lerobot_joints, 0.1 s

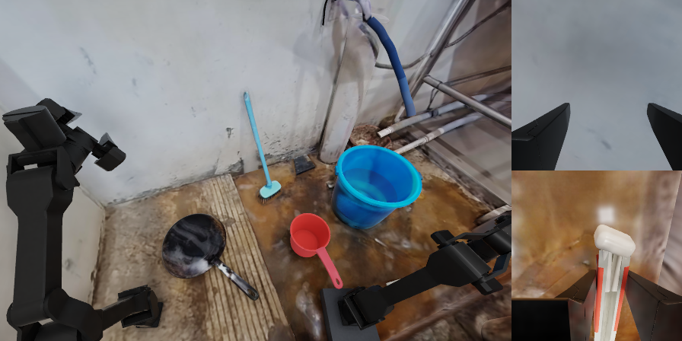R joints -70 117 92 -74 3 7, 112 -639 58, -10 13 -99, -97 -24 7, 19. L joints 15 70 93 -36 0 -119, 351 403 455, 94 25 -23, 6 52 85, 63. Camera -95 -11 796, 65 -1 -76, -1 -100 0
{"right_j1.pos": -70.0, "right_j2.pos": 116.6, "right_j3.pos": 91.8, "right_j4.pos": -74.2, "right_j5.pos": 3.0, "right_j6.pos": 7.0, "right_grip.pos": 22, "left_j1.pos": 14.8, "left_j2.pos": 69.7, "left_j3.pos": 92.8, "left_j4.pos": -36.3, "left_j5.pos": -0.1, "left_j6.pos": -119.2, "left_grip.pos": 74}

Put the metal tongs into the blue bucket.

{"right_j1.pos": -65.8, "right_j2.pos": 110.3, "right_j3.pos": 96.6, "right_j4.pos": -77.3, "right_j5.pos": 2.4, "right_j6.pos": 6.7, "right_grip.pos": 0, "left_j1.pos": 14.8, "left_j2.pos": 69.7, "left_j3.pos": 92.8, "left_j4.pos": -36.3, "left_j5.pos": -0.1, "left_j6.pos": -119.2, "left_grip.pos": 75}
